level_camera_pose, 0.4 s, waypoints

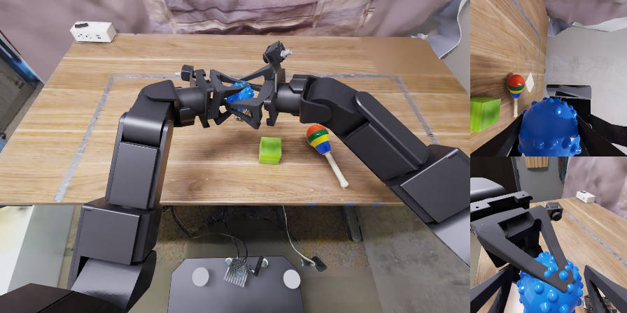R 11 320 338, -90 26 35, 36 0 93, 78. L 16 324 341, 91 18 39, 16 -98 8, 48. Base. Camera 513, 1 87 50, 100 -2 0
R503580334410526535536500593078 L504581335591518539516402508048 B500500500

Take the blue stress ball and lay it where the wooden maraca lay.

R503580334409526534535501594080 L504581335590518539516402508003
